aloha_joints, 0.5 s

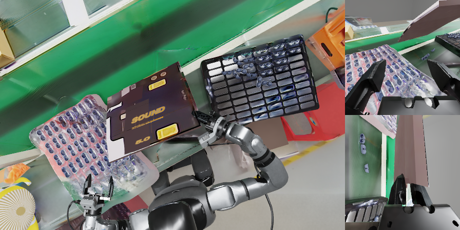R joints 5 -78 -22 -29 12 -12 37, 279 -147 274, 65 64 -41, 47 9 88, 10. L joints 16 19 75 -39 -23 46 -81, 164 276 203, 89 -39 -24, -40 -92 4, 80. Camera 287 -93 1032, 2 3 -100, -33 -94 -3
[0.284, 0.336, 1.308, -0.686, -0.399, 0.805, -1.412, 1.00, 0.088, -1.365, -0.387, -0.499, 0.213, -0.214, 0.649, 0.13]

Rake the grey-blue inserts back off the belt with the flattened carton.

[0.284, 0.336, 1.308, -0.686, -0.399, 0.805, -1.412, 1.00, -0.218, -1.130, 0.224, -0.561, -0.363, -0.060, 0.233, 0.00]
